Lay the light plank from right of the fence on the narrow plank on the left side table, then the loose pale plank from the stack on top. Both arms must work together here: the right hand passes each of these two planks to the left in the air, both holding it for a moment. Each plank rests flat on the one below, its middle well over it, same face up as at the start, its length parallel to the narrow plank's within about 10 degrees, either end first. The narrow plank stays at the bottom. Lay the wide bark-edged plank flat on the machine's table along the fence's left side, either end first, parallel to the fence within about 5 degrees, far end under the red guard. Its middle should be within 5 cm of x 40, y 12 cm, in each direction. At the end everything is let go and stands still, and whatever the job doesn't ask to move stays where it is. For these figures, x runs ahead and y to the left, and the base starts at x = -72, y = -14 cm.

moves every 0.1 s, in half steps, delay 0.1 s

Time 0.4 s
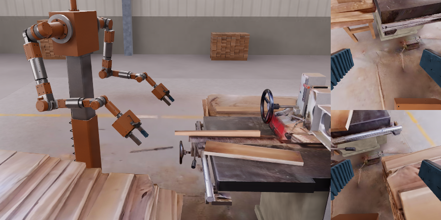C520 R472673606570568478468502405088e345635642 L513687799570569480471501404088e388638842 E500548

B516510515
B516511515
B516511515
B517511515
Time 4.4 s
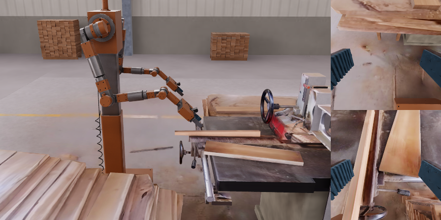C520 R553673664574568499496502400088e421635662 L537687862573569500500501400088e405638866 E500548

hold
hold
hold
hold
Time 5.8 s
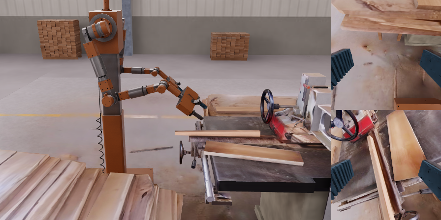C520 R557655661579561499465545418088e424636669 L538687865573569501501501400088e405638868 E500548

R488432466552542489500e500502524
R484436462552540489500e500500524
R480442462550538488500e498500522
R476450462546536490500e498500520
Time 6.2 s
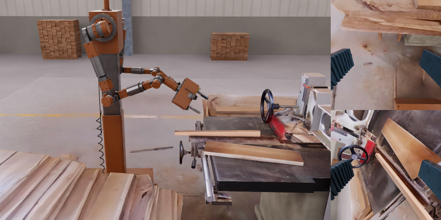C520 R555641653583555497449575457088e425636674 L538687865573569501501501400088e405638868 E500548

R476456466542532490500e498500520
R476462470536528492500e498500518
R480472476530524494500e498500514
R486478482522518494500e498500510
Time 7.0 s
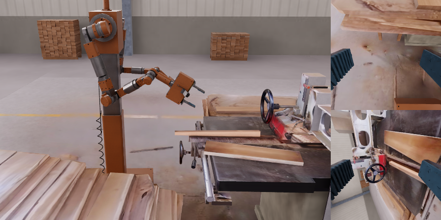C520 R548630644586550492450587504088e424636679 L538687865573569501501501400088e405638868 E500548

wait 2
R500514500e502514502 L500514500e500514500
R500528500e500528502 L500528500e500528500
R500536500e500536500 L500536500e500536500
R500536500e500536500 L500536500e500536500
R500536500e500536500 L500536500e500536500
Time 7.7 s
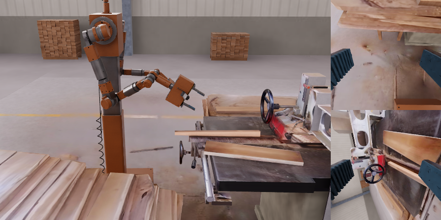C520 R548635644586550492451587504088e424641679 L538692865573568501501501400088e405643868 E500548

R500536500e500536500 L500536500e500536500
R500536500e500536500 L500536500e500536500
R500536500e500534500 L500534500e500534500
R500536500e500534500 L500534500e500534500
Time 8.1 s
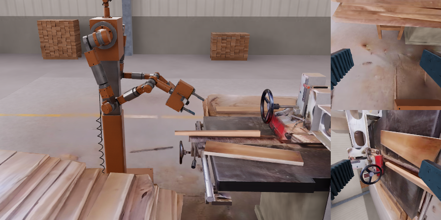C520 R548641644586550492451587504088e424647679 L538698865573568501501501400088e405649868 E500548

R500536500e500536500 L500536500e500536500
R500536500e500536500 L500536500e500536500
R500536500e500536500 L500536500e500536500
R500536500e500536500 L500536500e500536500
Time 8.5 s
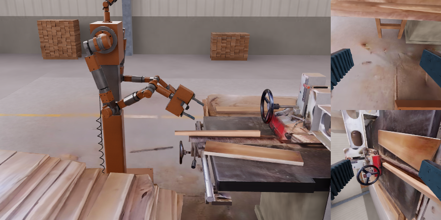C520 R548648644586550492450587504088e424654679 L538705865573568501501501400088e405656868 E500548

R500536500e500536500 L500536500e500536500
R500536500e500536500 L500536500e500536500
R500536500e500536500 L500536500e500536500
R500534500e500534500 L500534500e500534500
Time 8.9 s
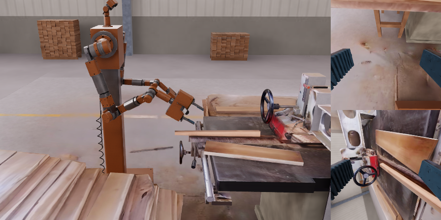C520 R548656644586550492450587504088e424662679 L538713865573568501501501400088e405664868 E500548

R500534500e500534500 L500536500e500534500
R500536500e500536500 L500536500e500536500
R500536500e500536500 L500536500e500536500
R500536500e500536500 L500536500e500536500
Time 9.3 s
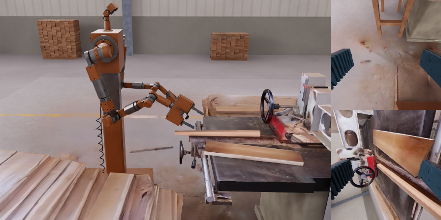C520 R548663644586550492450587504088e424669679 L538721865573569501501501400088e405671868 E500548

R500536500e500536500 L500534500e500536500
R500536500e500536500 L500534500e500536500
R500536500e500536500 L500536500e500536500
R500536500e500536500 L500536500e500536500
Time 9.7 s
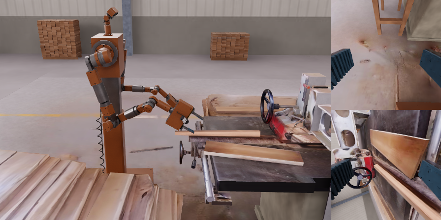C520 R548669644586550492450587504088e424675679 L538727865573569501501501400088e405677868 E500548

R500536500e500536500 L500536500e500534500
R500534500e500534500 L500536500e500534500
R500536500e500536500 L500536500e500536500
R500536500e500536500 L500536500e500536500
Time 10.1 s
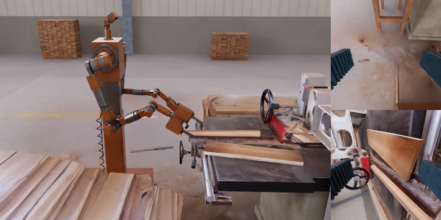C520 R548677644586550492451587504088e424683679 L538734865573569501501501400088e405685868 E500548

R500536500e500536500 L500536500e500536500
R500536500e500536500 L500536500e500536500
R500536500e500536500 L500536500e500536500
R500524500e500524500 L500524500e500524500
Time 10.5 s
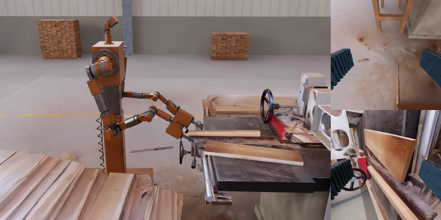C520 R548684644586550492450587504088e424689679 L538742865573569501501501400088e405692868 E500548

R500512500e500512500 L500510502e500510500
R500504500e502506500 L500506500e500506500
R500506500e502508500 L500506500e500508500
R500506500e502510500 L500506500e500510500
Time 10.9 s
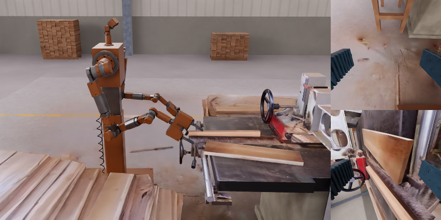C520 R548686644586550492451587504088e424692679 L538744864573569501501501400088e405694868 E500548

R500506500e504512500 L500506500e500512502
R500506500e502510500 L500506500e500510502
R500506500e502508498 L500506500e500508500
R500506500e502510498 L500506500e500510500
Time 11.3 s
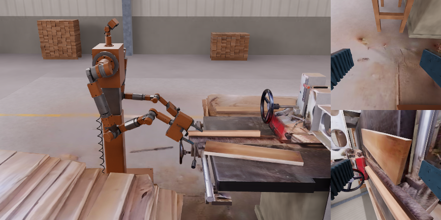C520 R548688644586550492450587504088e424693679 L538745865573569501501501400088e405695868 E500548

R500504502e504510500 L500506500e500512500
R500506500e502508500 L500506500e500508500
R500506500e500506500 L500506500e500506500
R500506500e502508500 L500506500e500508500
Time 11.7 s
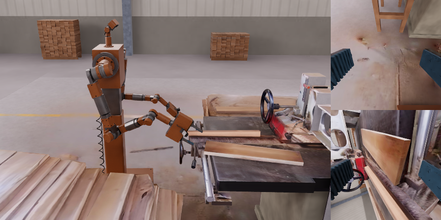C520 R548688644586550492450587504088e424694679 L538746864573569501501500400088e405696868 E500548

R500506500e504510500 L500506500e500510500
Re504510498 Le500510500
Re502504500 Le500506500
Re502500500 Le500500500
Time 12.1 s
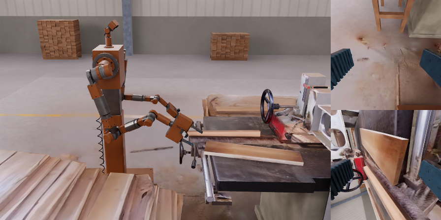C520 R547690644586550493450586504088e424695679 L538747865573569501501501400088e405697867 E500548

Re500500500 Le500500500
Re500500500 Le500500500
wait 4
R504512502500502498468 L500494492498500496467
R508526506500502496468 L500486482494500492467
R516554514500500494478 L498472464488500484477
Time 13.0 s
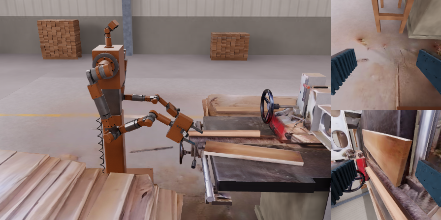C520 R548690644587548491452588505073e423695680 L538746864574567500501499400072e404697866 E500548

R522576516498500492490 L499458450484500476489
R524572514498500494486 L497456442480500474500
R528562510500502494488 L497454440478500474500
R536540500500500498494 L497452440480500472500
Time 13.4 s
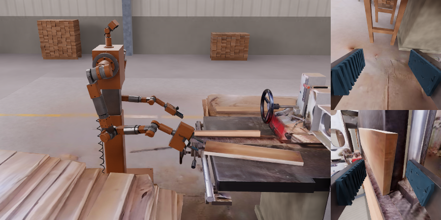C520 R553704647590543490457590504051e418696682 L538736852585552492499486401057e396697860 E500548

R542516492 L499450438480502472500
R546504488 L497450436478502474500
R548502488 L497450436478500472500
R532502492 L495450432476500476500
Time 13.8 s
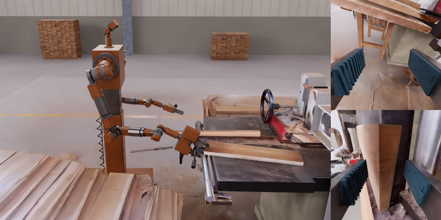C520 R561708646590543491457590505048e423695681 L538725841594532486494474404056e390697852 E500548

R516500496 L491448428472502480500
R506500498500500498460 L487448424470506484500
R502500500500500498460 L485450422468506490500
R500502500500500500463 L481452424466508496500
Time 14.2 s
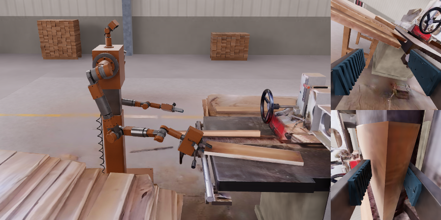C520 R566709645590543491458590505036e427694680 L536712823597511479486454412056e386695843 E500548

R500500500500500500468 L479454424466510502500
R496500500500500500468 L477460430468512508500
R490500498500500500468 L477464436470514510500
R470502496500498500490 L477466438472514512500
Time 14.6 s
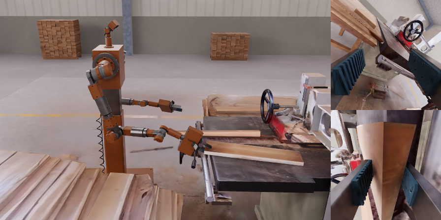C520 R565708645590542491458591505034e426695679 L532702807595506469481432429056e383694840 E500548

R454502494500494500490 L475470440472514514500
R448504491500494502490 L475468440470514514500
R446504489498494502490 L477468442470514514500
R462502494 L477468440470514514500
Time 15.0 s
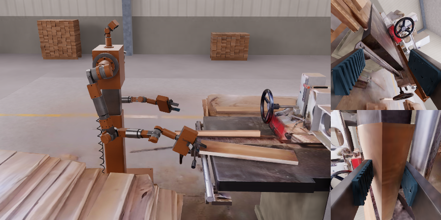C520 R557707644591542495458591504033e419696676 L526695794590508457483416448056e382694841 E500548

R476504494 L477468440472512514500
R488502498 L477468442472512514500
R496502500 L477468442470514514500
R500502500500498500518 L477466440470514514500
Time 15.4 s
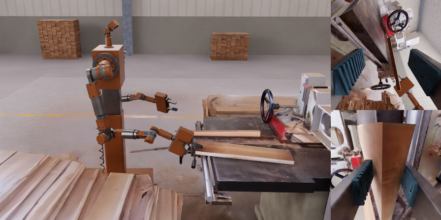C520 R552707643591542495458591503033e414697675 L522689782585507448488406467056e383694839 E500548

R500502500500498498518 L477468440470514514500
R500502500498500492515 L477470446472512512500
R500502502500500488500 L479472450476512512500
R500504504500500480500 L484480464482508510500
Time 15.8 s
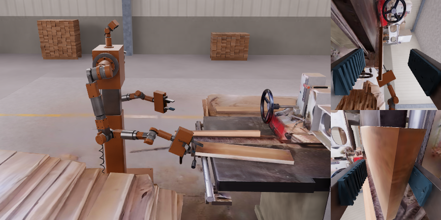C520 R552707643592538495462592502051e412697673 L516682768578503437497400492056e384694838 E500548

R502504504498500472500 L492488478488504506500
R500506504500500480500 L496496488494502502500
R498510502500498490500
R498504500
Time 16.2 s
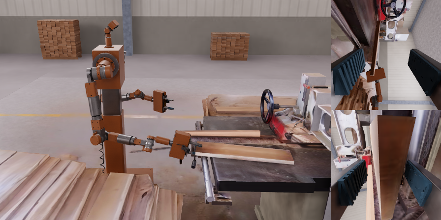C520 R552708644597523495477597502051e404697668 L514679763576500435500400500056e384694836 E500548

R498506500
hold
R500504498
R500504498
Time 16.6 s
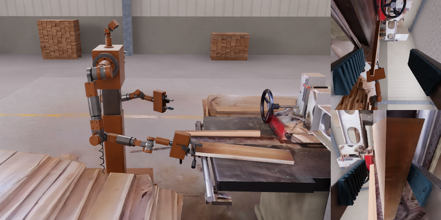C520 R552707644598522496478598501051e403696665 L514679763576500435500400500056e384694836 E500548

hold
hold
R502500498500502496500
R506500496500502492500
R510496500498498486500
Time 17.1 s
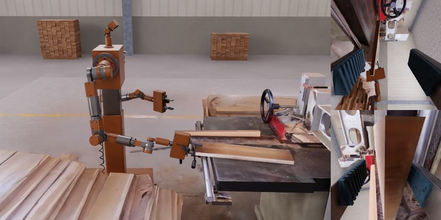C520 R553707644598520495480598502051e403696664 L514679763576500435500400500056e384694836 E500548

R510502496498500486500
R512514490498502484500e537516612
R514508488502504478500e556512643
R514506494504504478500e557502609
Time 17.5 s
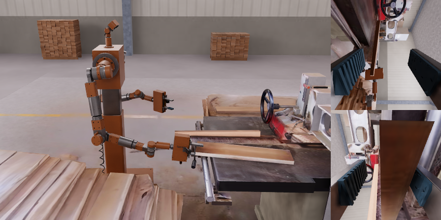C520 R555707643600508496492600498051e406697669 L514679763576500435500400500056e384694836 E500548

R508504490504506488500
R504506498
R502506498500502500460
R502506496500500500460
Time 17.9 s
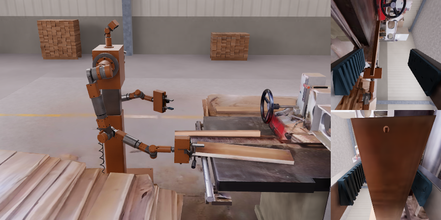C520 R557707642600500494500600500051e413697682 L514679763576500435500400500056e384694836 E500548

R500504496502500500460
R500504498500502500472
R500504500500502500481
R500502500500500500481
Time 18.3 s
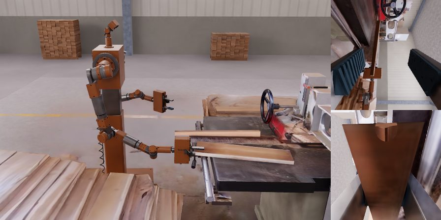C520 R557708642600500494500600500021e413697682 L514679763576500435500400500056e384694836 E500548

R500500498500500500481
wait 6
R498488502 L500500500
R496474500500502498490 L500500502502502500500
R490454500
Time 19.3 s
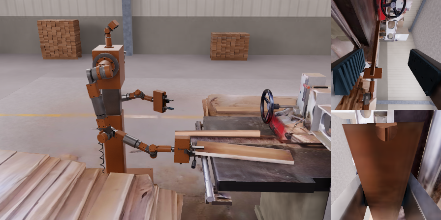C520 R556707642600501493499600500021e412697681 L514679763576500434500400500056e384694836 E500548

R484438500500504496490
R464422498498506496490e450502479
R450414497498508498490
R440412505498506498490
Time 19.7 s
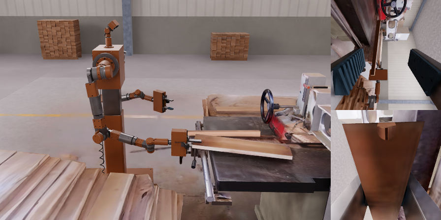C520 R551693641599500488500600502021e404697677 L514679763575501434500400499056e384694836 E500548

R446416517498502496490
R464452516496500500490
R464464538e502510660
R453448568e504516716 Le498506488
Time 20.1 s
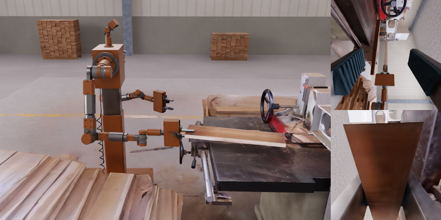C520 R541678643599497486503600499022e390694665 L514679763575501434501400500056e385693837 E500548

R451468586504502506479e486500682 L500506500
R465480600504498500479
R475484604502496498479
R479490608500496500490
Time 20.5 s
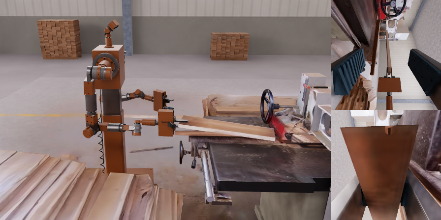C520 R532672662599499487501600500023e387693695 L514679763575500434500400500056e385694837 E500548

R483496610500496500490
R487500610
R491506610500496500490
R495510610
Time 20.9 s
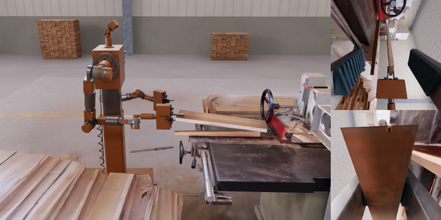C520 R529671686599499490501600500023e380689708 L514679763575500434500400500056e385694837 E500548

R497512610
R499512610500496500490
R499514612
R499514610
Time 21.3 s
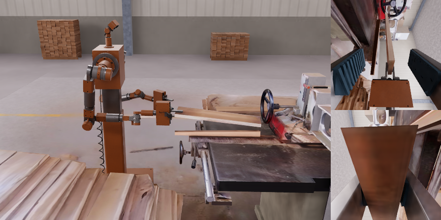C520 R528674709600499491501600501023e377686714 L514679763575500434500400500056e385694837 E500548

R499512602500496500490
R499510596
R499506566
R500502540
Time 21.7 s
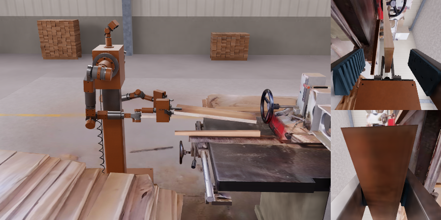C520 R528678730600499493501600501023e377684718 L514679763575500434500400500056e385694837 E500548

R500498518
R500498504
hold
hold
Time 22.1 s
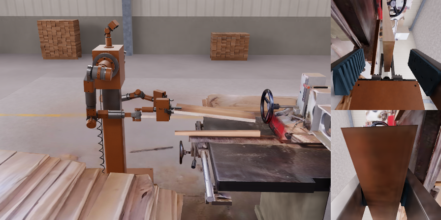C520 R528678734600499493501600501023e378684719 L514679763575500434500400500056e385694836 E500548

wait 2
L510500492498500500493
L522498484498500500493
L534498474
L544494468498500498500
L544496464
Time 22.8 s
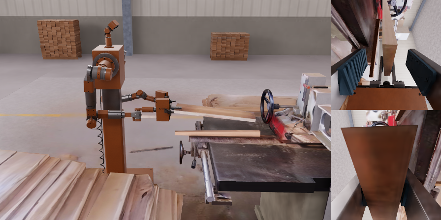C520 R528678734600499493501600501023e378684719 L519678759575500434500400500050e390694833 E500548

L540498464
L538500466
L538498468
L526498478498500500460
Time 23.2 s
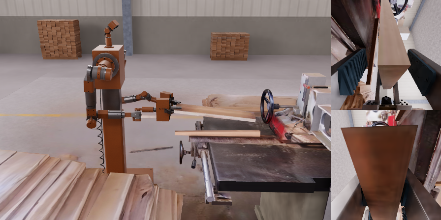C520 R528678734600499493501600501023e378684719 L528678752575499434500400501050e399693828 E500548

L514498488498500500460
L504502494500500500460
L500500498500500500472
L500500500502500498478
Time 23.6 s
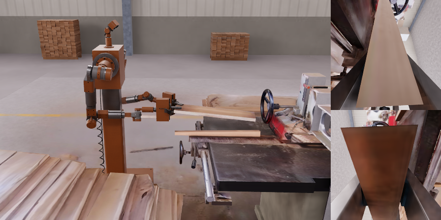C520 R528678734600499493501600499023e378684719 L531678749575498434501400503022e402693825 E500548

L500500500502500498478
L500502500502500498478
hold
hold
hold
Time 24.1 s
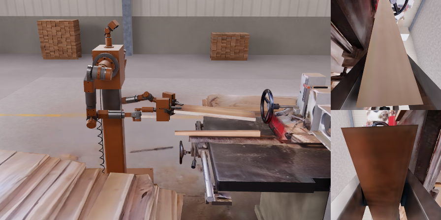C520 R528678734600499493501600499023e378684719 L531678749575498434500400503022e402693825 E500548

R500500500500500500535
R500500500500500500535
R500502502498500500528
R500502502498500500516
hold
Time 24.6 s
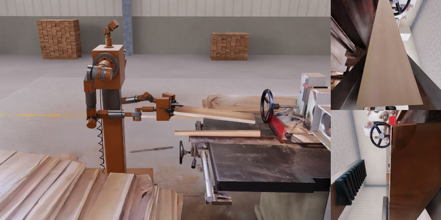C520 R528676734600498493502600501055e378684719 L530680749575500433501400501022e402693826 E500548

hold
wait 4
R496500496
R490500492
R470500476
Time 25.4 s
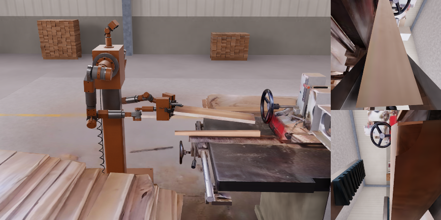C520 R528676734600498493502600501057e377684719 L530680749575500433501400502022e402693826 E500548

R448502463 L500502502
R433504445500502502500 L502500514
R425502431500506502500 L504498528
R433498417502518506500 L509494558500496498490
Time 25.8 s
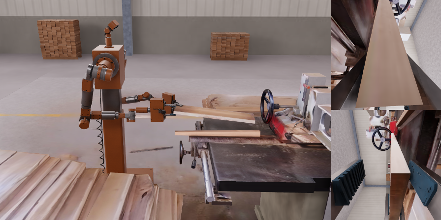C520 R518675726600498493502600500057e368683713 L531680750575500433502400502022e402693827 E500548

R447492409504528508500 L513492582500494498490
R455492408504534508500 L515492596500494500490
R457490406504534510500 L515490602500494500490
R459490406504534510500 L523492602502492500490
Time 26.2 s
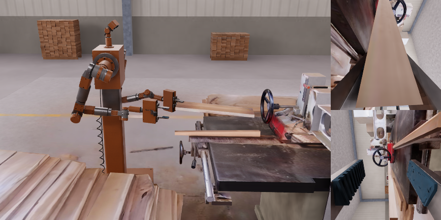C520 R505673704596503471497600503057e356672720 L534678769577500436501400501022e403696838 E500548

R459488406504536508500 L529494600500492500490
R455494408506536508500 L541500596500494498490e535508588
R473500448504520504500e502478528 L529504554e527506558
R473502448504518504500 L531504552502498500490
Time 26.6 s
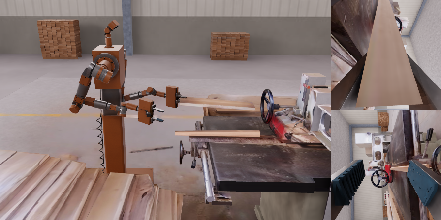C520 R496671685585510448492599507057e355662733 L540677789580499441500400501022e407698852 E500548

R480502460502514504500e506492514 L524502538e520500536
R494500488e500508494 L508502516e506500512
R476506460504514504500 L532506530500498500490
R476506460504514504500e504498506 L534506532e528498532
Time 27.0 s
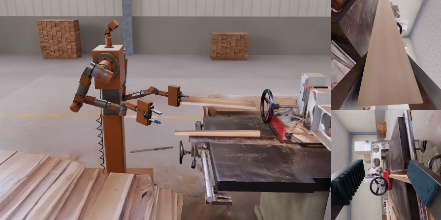C520 R492672677580514441490599510057e356660735 L545677795581500441500400501022e411698859 E500548

R494502490e498516484 L512502514e510500514
R476506462502514502500 L532506532500498500490
R476506460502514502500e506502504 L532506532e528496534
R469514452506518504500 L550510541500496500490
